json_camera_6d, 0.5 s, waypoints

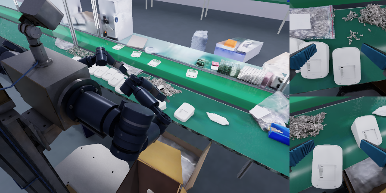R 126 2 1159, 58 33 74, 52 56 -65, 92. L -163 -180 1366, 39 35 85, 74 43 -52, 92. Camera 856, 0 -76 -65
{"right": {"position": [0.126, 0.002, 1.159], "rotation": [0.624, -0.765, -0.156, 0.518, 0.555, -0.651], "gripper": 0.092}, "left": {"position": [-0.163, -0.180, 1.366], "rotation": [0.552, -0.829, 0.091, 0.738, 0.435, -0.516], "gripper": 0.092}}

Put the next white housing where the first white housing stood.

{"right": {"position": [0.137, 0.004, 1.213], "rotation": [0.618, -0.764, -0.184, 0.504, 0.565, -0.654], "gripper": 0.092}, "left": {"position": [-0.163, -0.180, 1.366], "rotation": [0.551, -0.830, 0.091, 0.739, 0.434, -0.516], "gripper": 0.092}}
